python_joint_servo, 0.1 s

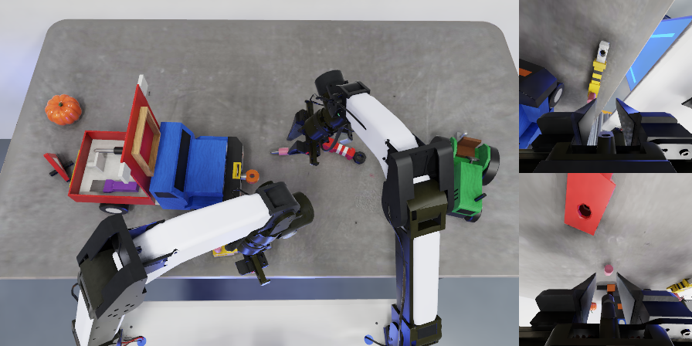R joints 16 130 104 -52 -32 109, 439 -93 36, -1 53 -85, -100 2 2, 34. L joints -62 116 92 -84 -5 5, 163 38 75, -10 32 -94, -93 -38 -3, 35. Camera 9 -5 835, 41 -1 -91, -1 -100 1
right.servo_j([0.271, 2.268, 1.808, -0.903, -0.550, 1.902])
right.gripper.move(0.034)
left.servo_j([-1.082, 2.032, 1.613, -1.460, -0.092, 0.080])
left.gripper.move(0.035)

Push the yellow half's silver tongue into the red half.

right.servo_j([0.250, 2.242, 1.827, -0.964, -0.547, 1.876])
left.servo_j([-1.083, 2.134, 1.743, -1.496, -0.121, 0.221])
